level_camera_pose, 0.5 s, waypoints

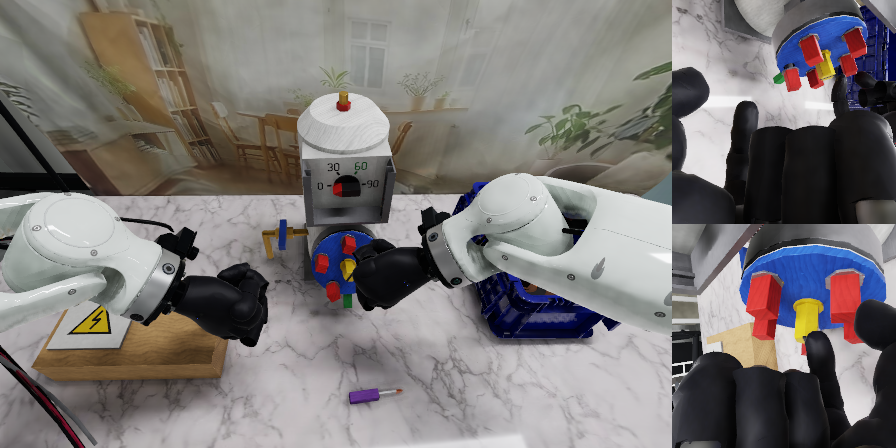R 65 456 319, 0 78 62, 95 -19 24, 26, tips -15 -140 196, -4 -167 190, -30 -138 95, -13 -136 83, 2 -128 80. L -133 445 271, -1 69 72, 92 30 -27, 29, tips -34 149 186, -23 175 182, -29 139 86, -18 136 76, 1 130 70. Camera 624, 0 73 68, 100 0 0
R516614330500578562595481524026t500500500i500500500m500500500r500500500l500500500 L467611318499569572592530473029t500500500i500500500m500500500r500500500l500500500

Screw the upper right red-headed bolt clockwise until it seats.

R518614330532565569560430539030t501499500 L467611318498569573591530473032t501501500i500499500
